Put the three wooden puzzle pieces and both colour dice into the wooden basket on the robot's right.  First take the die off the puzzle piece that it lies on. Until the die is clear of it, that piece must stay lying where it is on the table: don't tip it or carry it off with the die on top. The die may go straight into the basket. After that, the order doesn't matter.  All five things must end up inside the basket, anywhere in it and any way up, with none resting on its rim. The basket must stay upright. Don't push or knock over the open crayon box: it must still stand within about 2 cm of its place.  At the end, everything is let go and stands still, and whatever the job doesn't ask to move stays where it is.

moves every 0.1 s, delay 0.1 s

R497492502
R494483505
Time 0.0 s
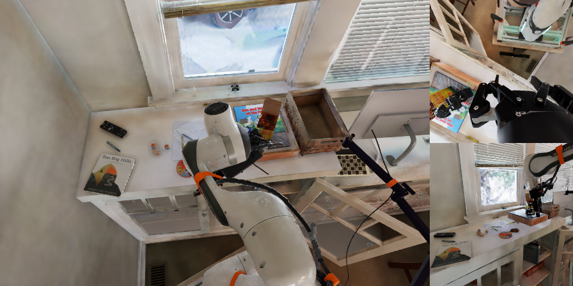C558 R518720345517597484418504442088e538639242

R479469515
R465456524
R446454535499498501500
R433458544499495501500
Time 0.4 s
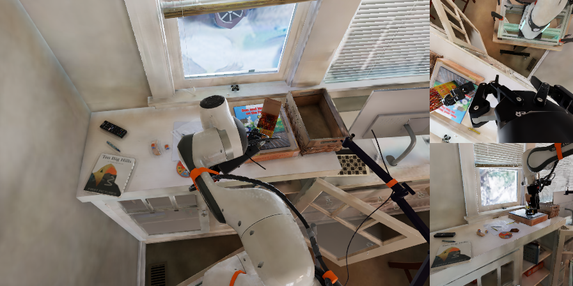C558 R511710350516598487419505441088e536637247

R425469550499488503500
R422477552499482505500
R421488553500475507484
R421495556502470509484
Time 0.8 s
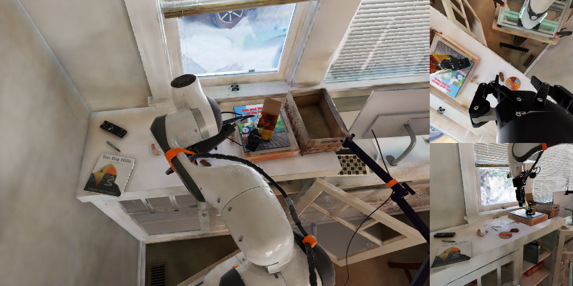C558 R489703363513599491429503429085e530634260

R420503557503468511472
R420508556504467511482
R421515555504472510474
R421520554503476508482
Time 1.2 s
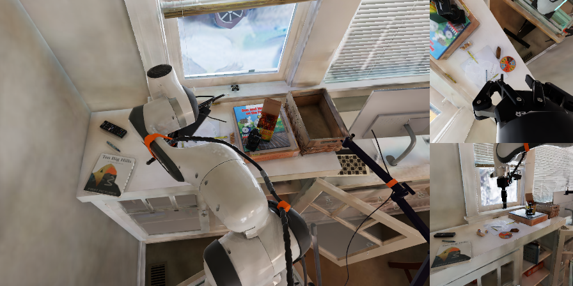C558 R466706377505600499455501411055e521634274

R424530552502484505491
R425537551501490503500
R433544546500494502500
R440547541499496502500
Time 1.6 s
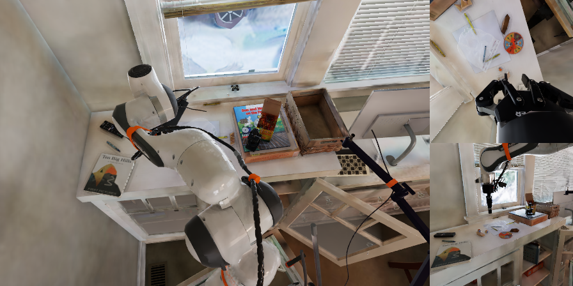C558 R445717389501600501467501406046e511638288

R455545533
R466541526
R478529517
R485520511
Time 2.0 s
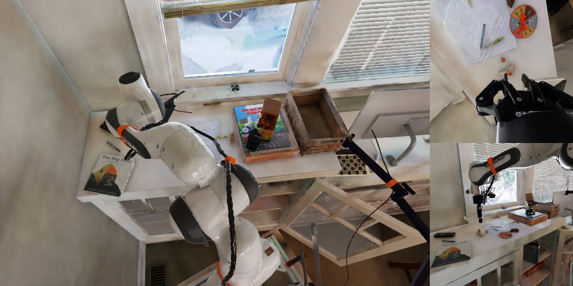C558 R435732396501600500469500405046e503643299

R489508507
R491500504
R492496503
R492496503
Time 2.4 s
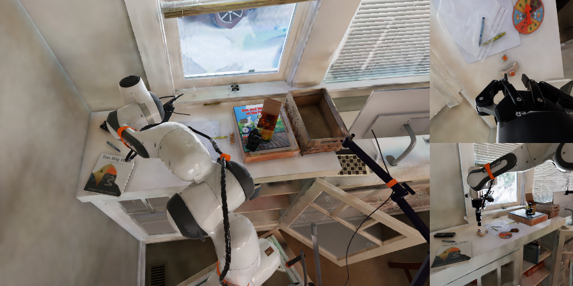C558 R434734397501600500469500405046e501645301

R493496502
R493497502
R493497502
R493497502
R493497502
R493497502
R494498502
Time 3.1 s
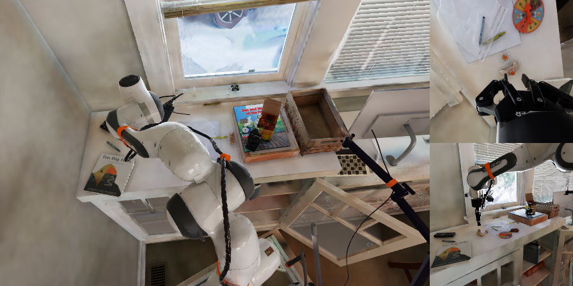C558 R433734398500600500469500405046e501645301

R496499502
R498501502
R499501501
hold
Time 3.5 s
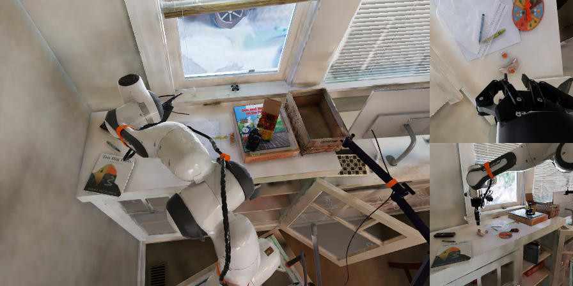C558 R432733398500600500469500405046e501645301

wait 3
R500506500500493500500
R500512499500486500500
R501518499500474500500
R502523498500466500500
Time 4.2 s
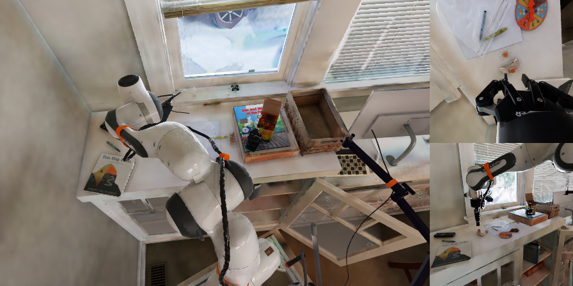C558 R431735398499600500479500402046e500646302

R504526498500472500500
R506528498500481500500
R507523498500490500500
R508518497500494500500
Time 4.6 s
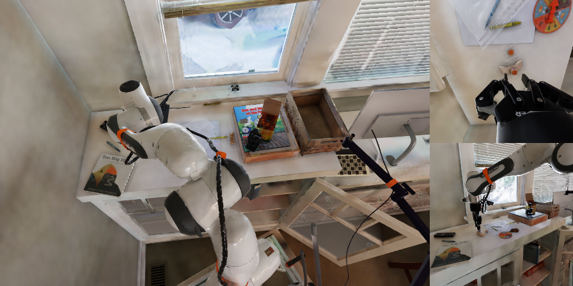C558 R431743398499600500500500400046e499647303

R507511497500496500500
R507506497501497500500
R507503497
R507502497
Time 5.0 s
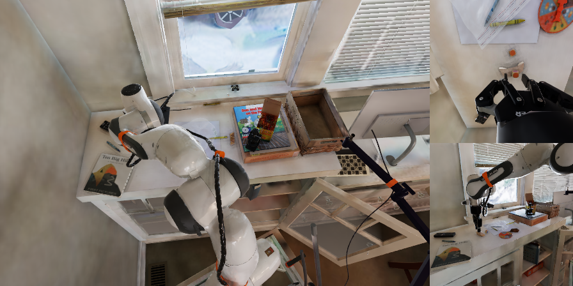C558 R431745398499600500501500400046e499647304

R508501497
R508501497
R508501497
R508501497
R508502497500497499494
R508501497500498499494
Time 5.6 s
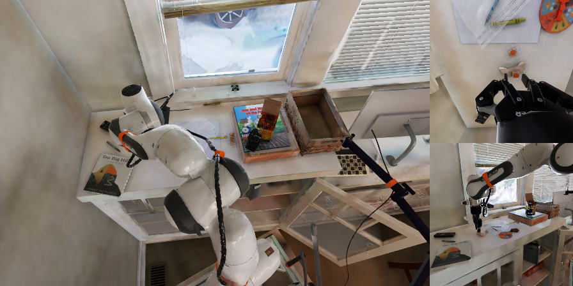C558 R431746398499600500502500400044e499647304

R507500497500498499494
R505499497
R505498497
R504498497
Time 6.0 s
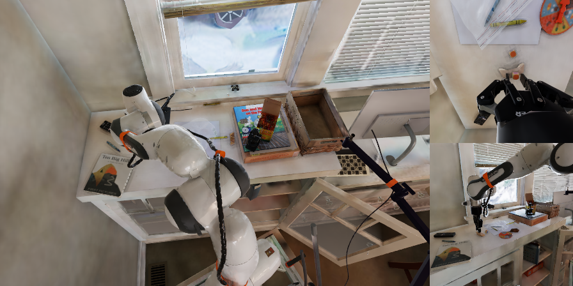C558 R431746398499600499503499400038e499647304

R505498498
R505499498
R505499498501499499494
R505499498501499499494
R505499498501499499493
R505499498
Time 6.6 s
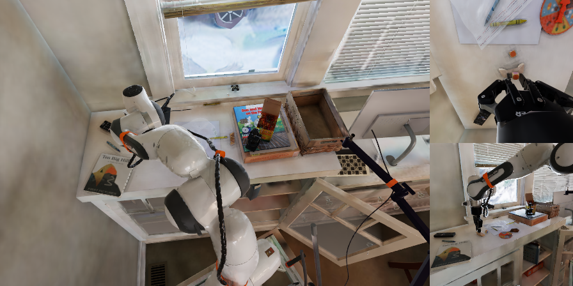C558 R431747398499600499503499400031e499647304

R505498498501499499469
R504498498501499500471
R503498498500500500475
R503498498500500500484
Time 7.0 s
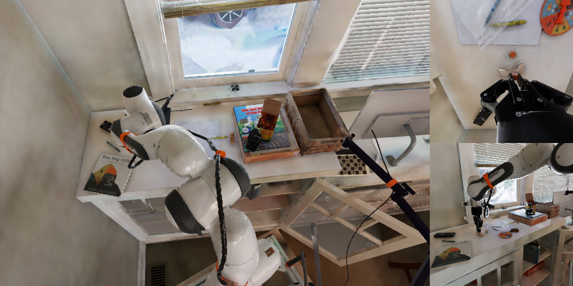C558 R432747398499600500504500400016e499647304

R503498498500500500484
R502499498500500500484
R502498498
R502498498
R502498499
R502498499
R501498499
R501498499
R501498498
R501498499
R501498499
R502498499
R502498499
R503490499
R505481500
R517463503
R528449506
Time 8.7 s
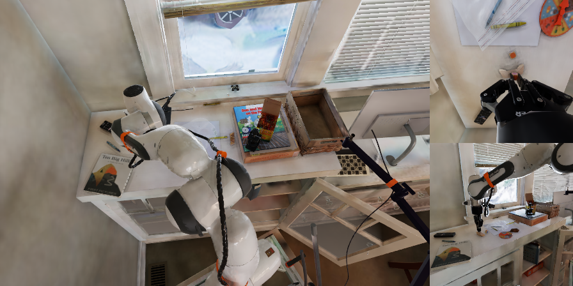C558 R433744399499600501504501400016e501646303

R546439510
R557435514
R566439517
R569445518
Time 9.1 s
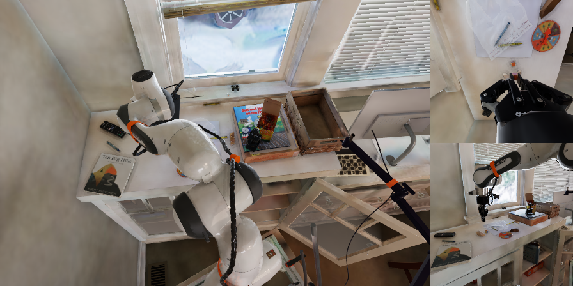C558 R448726404499600502503502400016e507642299

R570451518
R569454519498499500490
R569457519
R568458520499498500490
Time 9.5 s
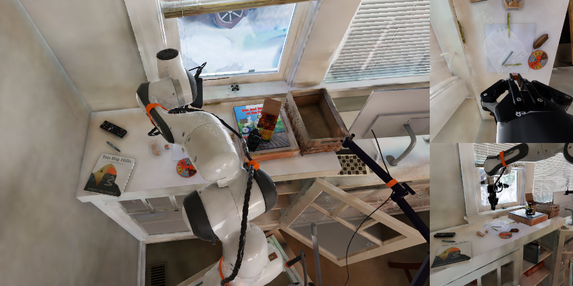C558 R471712411500600503504503400016e513640297

R568459520
R568459521500497501490
R569460521500497501490
R569461522500497502490
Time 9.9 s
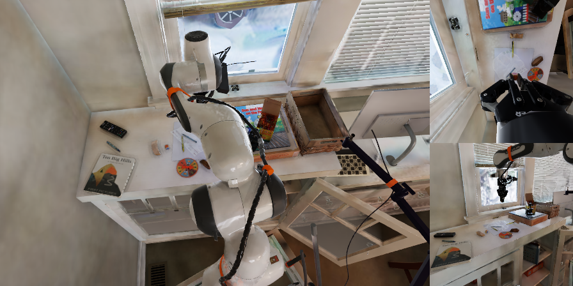C558 R495701418501600506506506400016e517640297

R568462522500497502490
R567463525500497502490
R568467527500497502490
R568470529500496502490
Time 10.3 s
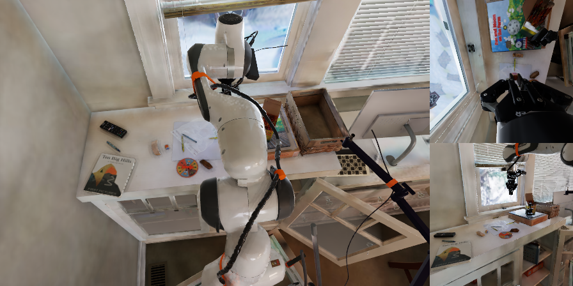C558 R519689424500600509507509401016e522641300

R571476529501496502490
R572480528501496501490
R574488525501496501490
R575495522501496501490
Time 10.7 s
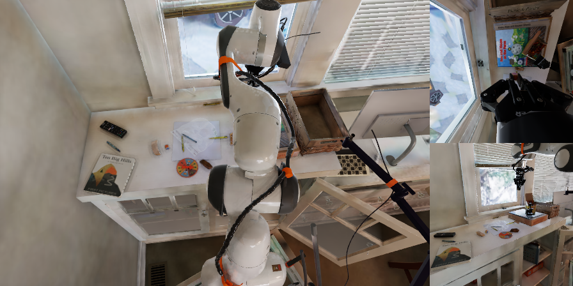C558 R544683430499599512510512401016e527645308

R575507518500496501490
R575516514500497501490
R571527509500497501490
R569535506500497502490
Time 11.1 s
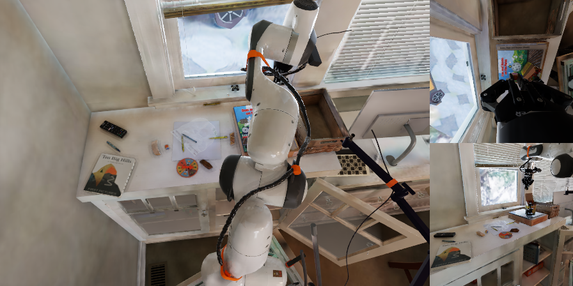C558 R569686433499599513512513402016e534649314

R565541505501497501490
R563546503501498501490
R559553500
R557556498
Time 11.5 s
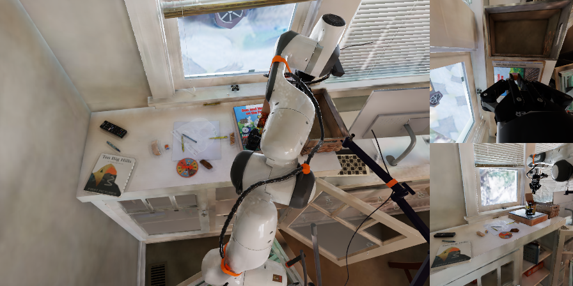C558 R592699432499599513513513402016e541653317

R554560496
R553562496
R550565496
R547566497
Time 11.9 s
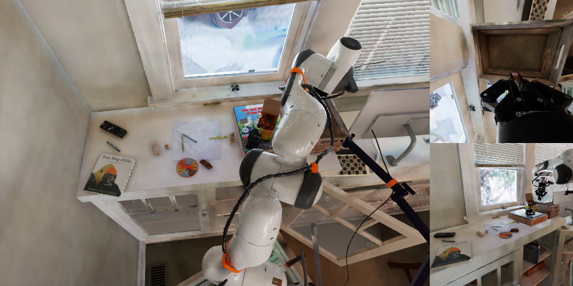C558 R611718429499599513513513402016e547657320

R539565499
R533563502
R522554505
R513547508
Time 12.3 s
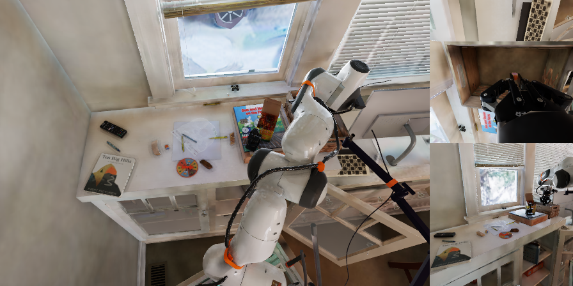C558 R624737427499599512513512402016e552662323

R504534509502498502490
R498525510502498502490
R495516510502499502490
R494511509
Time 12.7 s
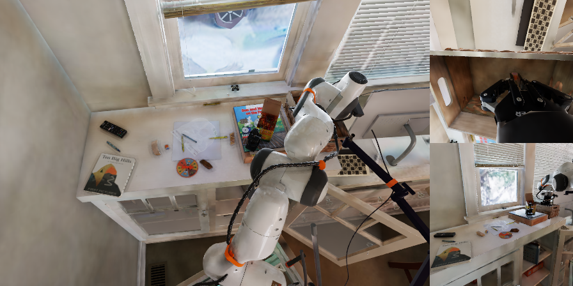C558 R627747427499599512513512402016e554666325

R494509509
R494509508
R494509508
R495509508
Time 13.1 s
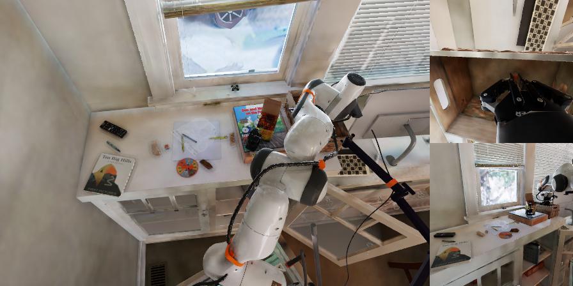C558 R627749428499599512513512402016e554666325

R495508507502499502515
R495506507502499502515
R495505507501499502515
R494503507501499502506
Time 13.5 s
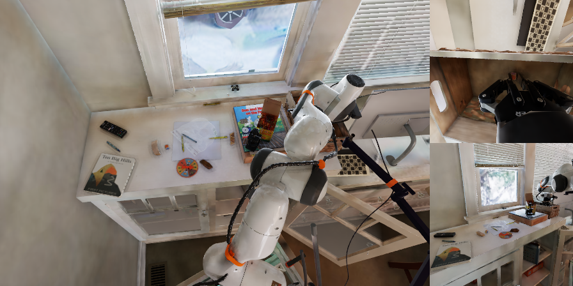C558 R627750428499599513514513402031e554667326

R494503507
R495503507
R495503507
R495503507
R495503507
R495503507
R496502506
R498501505
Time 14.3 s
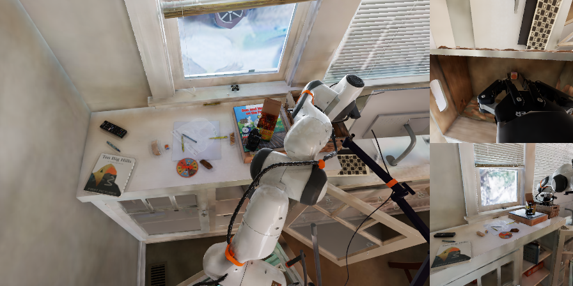C558 R625751429498599513514513402031e554667326

R500500504
R501499503
R501498503
R501498503
R501498503
R501498503
R501498503
R501499502
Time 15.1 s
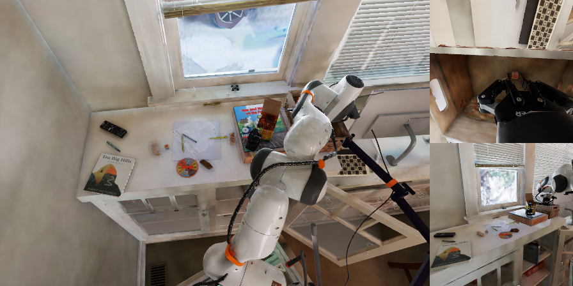C558 R625751429497599514514514402031e555667326

hold
hold
hold
hold
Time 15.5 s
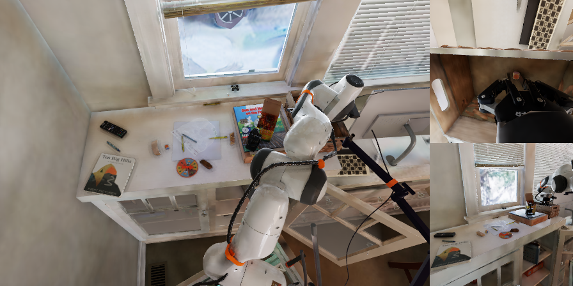C558 R626751430498599514514514402031e555667326

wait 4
R498491498
R498483497
R491463494
R485446490
